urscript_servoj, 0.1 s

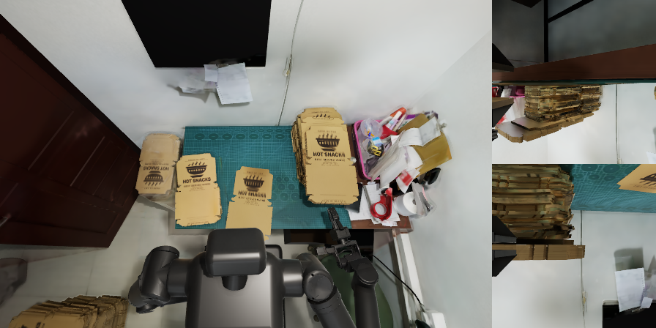R joints 68 -27 -37 -117 54 -27 -32, 236 -410 187, 98 22 0, 0 0 100, 8. L joints 16 33 -76 -95 103 -40 -40, 134 -19 5, 77 -64 0, 0 0 100, 29. Camera 65 -36 1237, 36 1 -93, 0 -100 -1
servoj([1.1788, -0.4676, -0.6448, -2.0486, 0.9445, -0.4699, -0.5584]) # right
rq_move(236) # right
servoj([0.2849, 0.5815, -1.3310, -1.6643, 1.7940, -0.6933, -0.6993]) # left
rq_move(186) # left

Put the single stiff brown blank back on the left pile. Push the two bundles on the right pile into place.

servoj([1.1707, -0.4673, -0.6363, -2.0478, 0.9495, -0.4692, -0.5599]) # right
rq_move(238) # right
servoj([0.2732, 0.5739, -1.3289, -1.6630, 1.7926, -0.6895, -0.6896]) # left
rq_move(188) # left
